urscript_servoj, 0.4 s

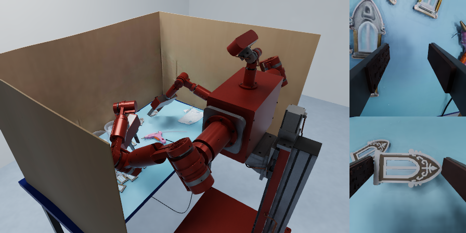R joints 148 -95 -104 -57 6 78 21, 629 -182 59, 58 9 -81, -5 -99 -15, 79. L joints -141 -89 148 -72 -51 86 -69, 499 125 58, 4 -31 -95, 23 -92 31, 45. Camera -256 804 924, 49 -67 -56, -81 -59 0
servoj([2.5788, -1.6615, -1.8159, -0.9883, 0.1019, 1.3609, 0.3677]) # right
rq_move(42) # right
servoj([-2.4642, -1.5558, 2.5788, -1.2625, -0.8891, 1.4934, -1.2037]) # left
rq_move(134) # left

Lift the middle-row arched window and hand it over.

servoj([2.6178, -1.6748, -1.8536, -0.8848, 0.0283, 1.3240, 0.4054]) # right
rq_move(71) # right
servoj([-2.4329, -1.6032, 2.6571, -1.2998, -0.7117, 1.5754, -1.2021]) # left
rq_move(137) # left
